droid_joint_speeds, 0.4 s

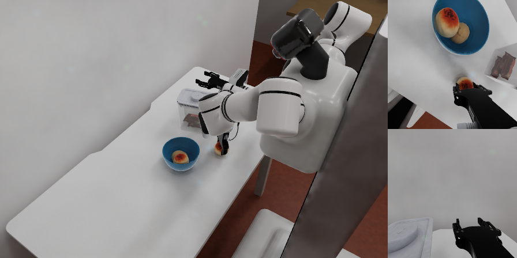R joints 26 121 3 7 -73 -67 -3, 505 -290 155, 100 -1 -3, -1 -100 6, 62. L joints -72 -129 -32 -52 -50 58 52, 269 -69 34, 13 -14 -98, 72 -67 19, 50. Camera -136 744 1006, 40 -60 -70, -83 -56 0

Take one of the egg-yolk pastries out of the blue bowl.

[0.00, 0.00, 0.00, 0.00, 0.00, 0.00, 0.00, 0.00, 0.02, 0.02, 0.02, -0.07, 0.03, 0.01, -0.05, 0.00]
